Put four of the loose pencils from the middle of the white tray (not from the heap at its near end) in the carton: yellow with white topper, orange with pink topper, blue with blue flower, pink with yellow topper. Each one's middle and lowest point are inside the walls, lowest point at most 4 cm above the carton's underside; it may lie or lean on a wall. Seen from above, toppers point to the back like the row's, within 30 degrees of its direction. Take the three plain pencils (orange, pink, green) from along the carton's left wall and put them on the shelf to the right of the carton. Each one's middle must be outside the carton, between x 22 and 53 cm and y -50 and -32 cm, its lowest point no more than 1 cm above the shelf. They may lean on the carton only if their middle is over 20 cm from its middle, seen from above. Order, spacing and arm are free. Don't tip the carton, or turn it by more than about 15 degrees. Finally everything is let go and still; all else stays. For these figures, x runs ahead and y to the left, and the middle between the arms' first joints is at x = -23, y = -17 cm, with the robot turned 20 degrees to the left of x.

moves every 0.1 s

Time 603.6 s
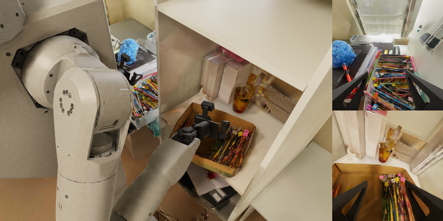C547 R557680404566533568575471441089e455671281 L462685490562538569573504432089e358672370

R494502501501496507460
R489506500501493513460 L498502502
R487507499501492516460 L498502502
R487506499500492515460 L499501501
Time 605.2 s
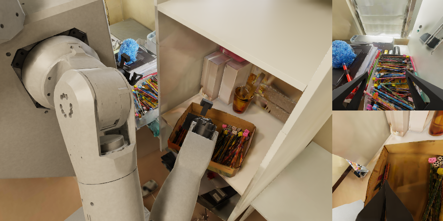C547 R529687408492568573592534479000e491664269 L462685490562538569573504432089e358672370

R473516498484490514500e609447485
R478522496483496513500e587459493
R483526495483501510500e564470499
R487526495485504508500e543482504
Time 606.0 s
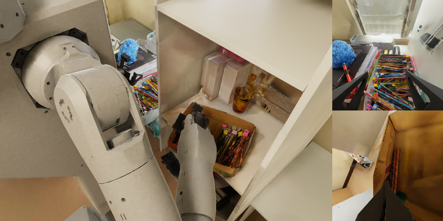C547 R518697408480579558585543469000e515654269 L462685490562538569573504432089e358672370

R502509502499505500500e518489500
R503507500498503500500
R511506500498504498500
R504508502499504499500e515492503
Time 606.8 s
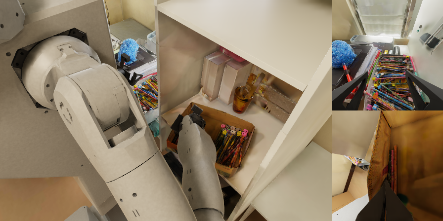C547 R518701409483581557583543464000e523649269 L462685490562538569573504432089e358672370

R504502500
R503501500
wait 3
R498502501
R496502502
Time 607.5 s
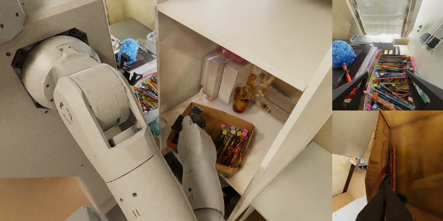C547 R518702408484581557583542463000e524648269 L462685490562538569573504432089e358672370

R494503503500500501500e513494504
R494503504e517492506
R499500503
R507500502
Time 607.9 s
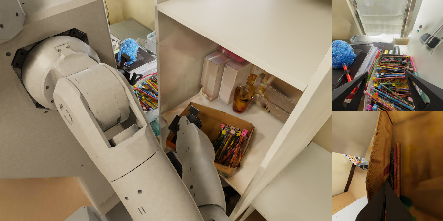C547 R515703410483581557582543463000e527647271 L462685490562538569573504432089e358672370

R501505501e510495503
R500505500e512492503
R503504499
R507503501
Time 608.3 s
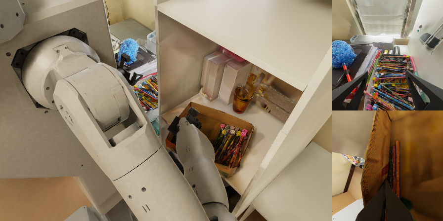C547 R515705410483581557582543463000e529646272 L462685490562538569573504432089e358672370

R503503501
R501504500e507496503
R499506500e508495503
R502504500
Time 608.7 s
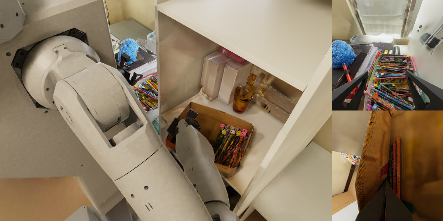C547 R514708410483581556582544463000e531645272 L462685490562538569573504432089e358672370

R506503500
R503504501
R502504500
R502505500
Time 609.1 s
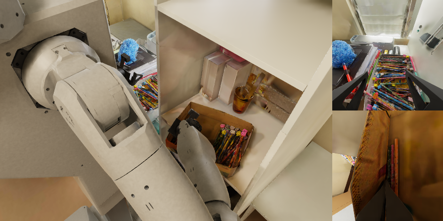C547 R514708410482580557582544464000e531645272 L462685490562538569573504432089e358672370

R502507500e505498503
R502507499e506497503
R500500500500500500500
R500500500
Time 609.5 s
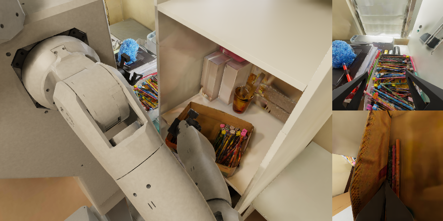C547 R514709411482579558582545464000e532644273 L462685490562538569573504432089e358672370

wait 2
R507500496499500499500
R514499493499500498500
R522500489497500494500
R528501486495500491500
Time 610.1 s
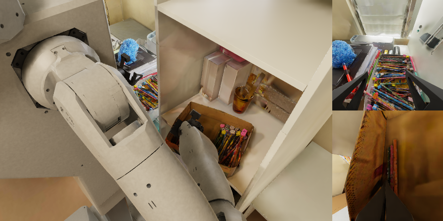C547 R518709409485581557583542464000e534642272 L462685490562538569573504432089e358672370

R531501486495500489500
R530500485495500490500
R521493492495500491500
R513486499495500491500
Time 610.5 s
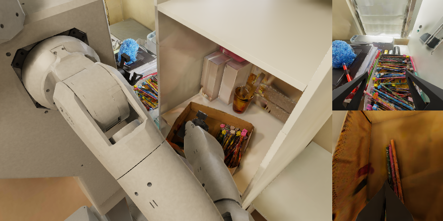C547 R528709404497586551588527460000e537638272 L462685490562538569573504432089e358672370

R512482515497499492514
R512480529498499494512e510511526
R513481535499500495510e512512532
R515485536500499496509
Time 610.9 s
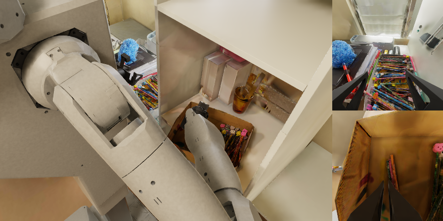C547 R533703413504588548590518460012e540641279 L462685490562538569573504432089e358672370

R517491532500499496509
R514496526499500496505
R508497521e512501523
R504498517500499499500e515495519
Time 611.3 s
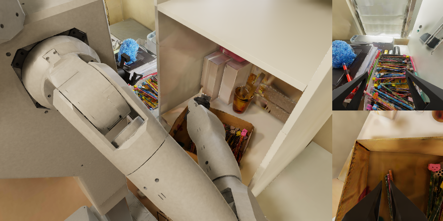C547 R536703421507589545591513461019e542645288 L462685490562538569573504432089e358672370

R508497515
R514495513
R508499510
R503502507e511492509
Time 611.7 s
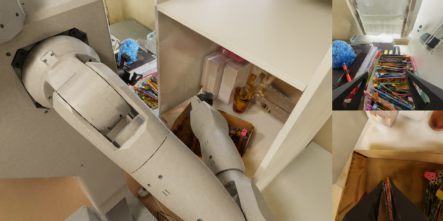C547 R540703425509588546591512460019e545644292 L462685490562538569573504432089e358672370

R499504505e512490508
R503502504
R509499503
R506501500
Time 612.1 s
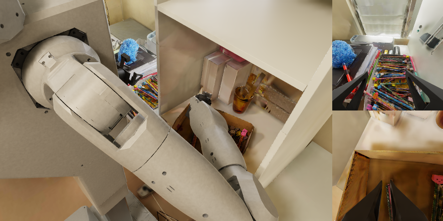C547 R539704427507588547591513461019e547642294 L462685490562538569573504432089e358672370

Re505495501
Re505495501
R503498500
R504497502
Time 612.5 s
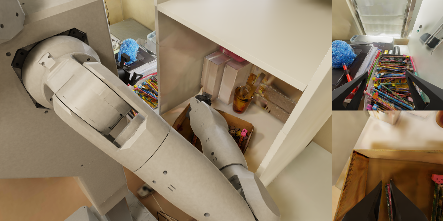C547 R539704426508588547591513461019e548641294 L462685490562538569573504432089e358672370

hold
R498502499
R499502499
hold
